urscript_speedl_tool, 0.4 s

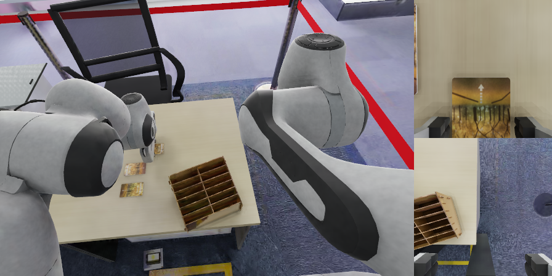R 166 468 317, 2 100 1, 100 -2 9, 78. L -258 761 517, 1 100 0, -9 0 100, 58. Camera 777, -3 81 59, 100 4 0

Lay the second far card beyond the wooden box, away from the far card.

speedl(in_tool([0.000, 0.000, 0.000, 0.00, 0.00, 0.00]), a=5) # right
rq_move(0) # right
speedl(in_tool([0.017, -0.024, -0.038, 0.00, 0.00, 0.00]), a=5) # left
rq_move(36) # left
